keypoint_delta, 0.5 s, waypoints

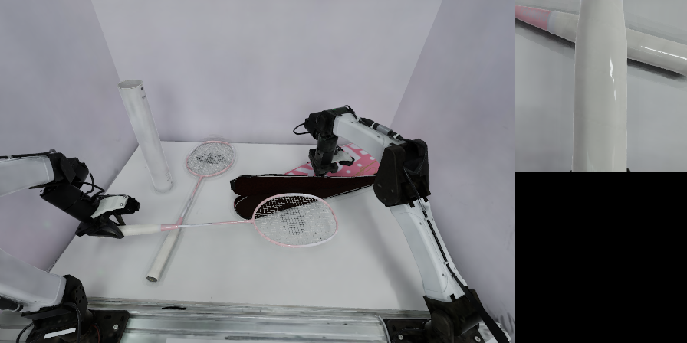R 224 581 645, 5 99 13, -19 -12 97, 2. L -367 564 398, 46 89 4, 12 -2 -99, 25. Camera 658, 1 66 75, 100 -1 0

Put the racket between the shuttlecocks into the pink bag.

R496497500482501502484502493 L517512509504495522509495473
